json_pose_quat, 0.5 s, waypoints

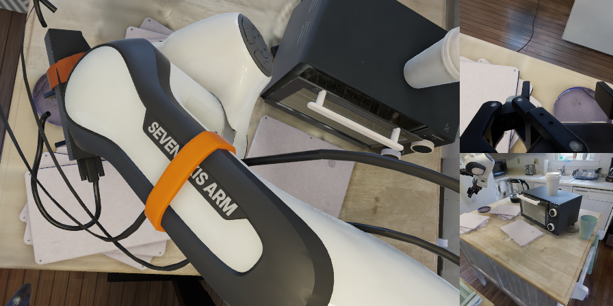R 549 319 170, -12 69 -72, 98 21 4, 71. Camera 454 202 735, 7 -26 -96, -3 -97 26
{"arm": {"position": [0.549, 0.319, 0.170], "rotation": [0.279, -0.578, -0.724, -0.250], "gripper": 0.071}}

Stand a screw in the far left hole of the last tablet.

{"arm": {"position": [0.536, 0.314, 0.168], "rotation": [0.291, -0.585, -0.718, -0.239], "gripper": 0.087}}
